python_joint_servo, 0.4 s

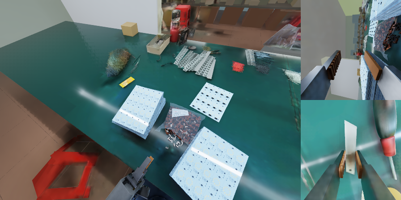R joints 28 22 -37 90 68 11, 551 -793 32, 22 -19 -96, -66 -75 0, 16. L joints 60 60 -108 113 60 -20, 314 43 149, 81 -56 16, 13 -9 -99, 40. Base. Head 8 56. Camera 302 5 520, 55 13 -82, 11 -99 -8
right.servo_j([0.488, 0.376, -0.651, 1.579, 1.188, 0.188])
right.gripper.move(0.016)
left.servo_j([1.048, 1.044, -1.886, 1.969, 1.047, -0.350])
left.gripper.move(0.040)
base.move(0.000, 0.000, 0.000)
head.move(0.139, 0.978)

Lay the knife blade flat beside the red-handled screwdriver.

right.servo_j([0.481, 0.379, -0.647, 1.583, 1.184, 0.187])
right.gripper.move(0.033)
